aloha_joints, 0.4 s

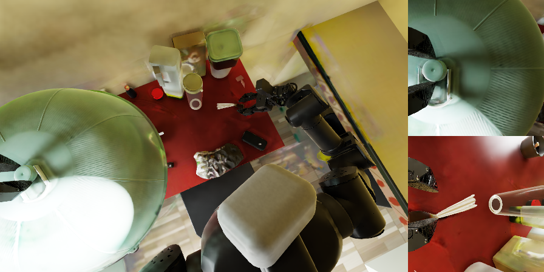R joints -3 -41 5 -124 -2 58 59, 434 -215 73, 35 55 -76, 82 -57 -3, 44. L joints -10 144 6 -91 52 25 -99, 354 420 547, 1 -3 -100, -95 -31 0, 37. Camera 207 68 958, 18 -8 -98, -40 -92 0
[-0.175, 2.518, 0.109, -1.586, 0.910, 0.437, -1.719, 0.40, -0.057, -0.711, 0.089, -2.159, -0.035, 1.021, 1.036, 0.47]

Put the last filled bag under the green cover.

[-0.175, 2.518, 0.109, -1.586, 0.910, 0.437, -1.719, 0.00, 0.006, -0.748, -0.016, -2.181, -0.005, 1.032, 1.079, 0.47]
